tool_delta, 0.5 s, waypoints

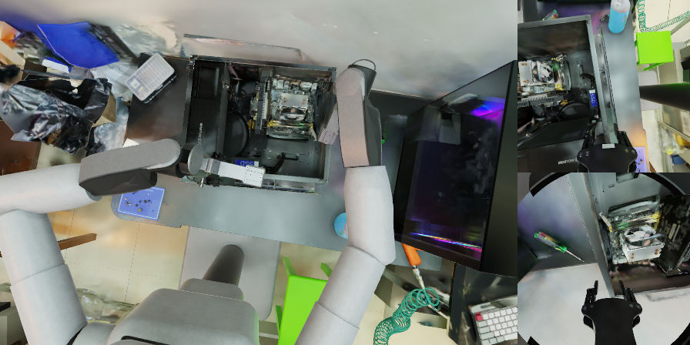R 216 842 295, 7 94 34, -95 -4 30, 49. L -105 823 54, 18 98 -3, -21 1 -98, 43. Camera 1028, 0 100 6, 100 0 0

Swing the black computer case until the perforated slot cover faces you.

R500500501501500500499 L503503500500500500527
